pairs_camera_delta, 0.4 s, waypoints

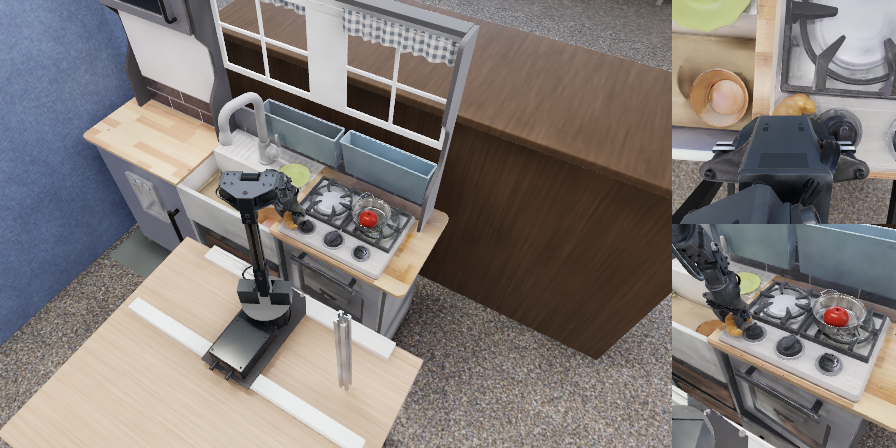R -119 -24 1214, 9 47 88, 89 36 -28, 33. Camera 958, 0 -62 -79

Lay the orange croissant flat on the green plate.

position x=-3 y=-12 z=-27 rotation rx=-0.8 ry=+0.0 rz=+0.2 grip=-33
